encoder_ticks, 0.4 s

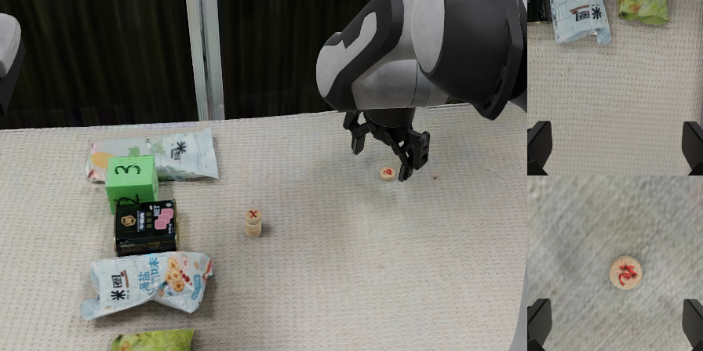R joints -1 34 1 -109 -1 144 1, 629 -248 42, 0 0 -100, -71 -70 0, 85. L joints 1 -40 0 -152 -1 114 45, 340 250 312, 2 -1 -100, -100 -2 -2, 85. Camera -131 -27 800, 70 -3 -72, -4 -100 0
2034,2437,2063,806,2031,3681,2064,85,2056,1594,2046,314,2037,3342,2557,85

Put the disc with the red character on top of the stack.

2022,2462,2065,827,2035,3683,2050,85,2056,1594,2046,314,2037,3342,2557,85
